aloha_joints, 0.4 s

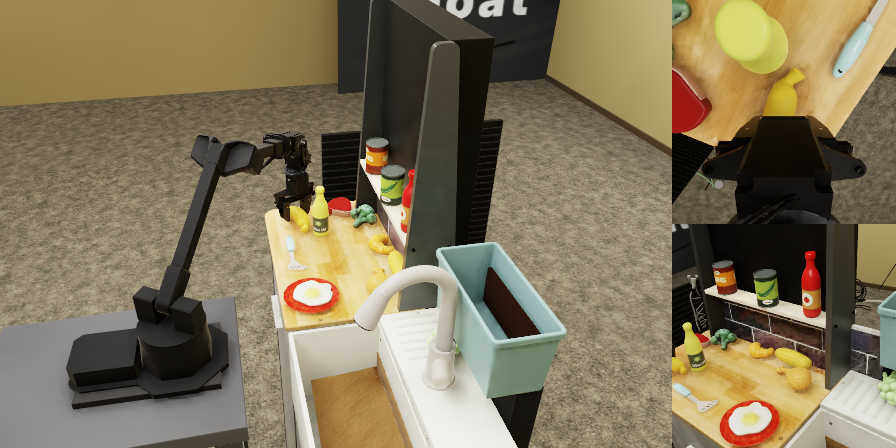R joints 59 47 -31 1 75 122, 230 387 26, -2 -2 -100, -88 -47 3, 45. Camera 126 -692 661, 15 84 -53, 98 -18 -1
[1.026, 0.827, -0.548, 0.023, 1.317, 2.122, 0.80]

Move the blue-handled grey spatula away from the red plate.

[1.028, 0.766, -0.606, 0.023, 1.404, 2.129, 0.81]
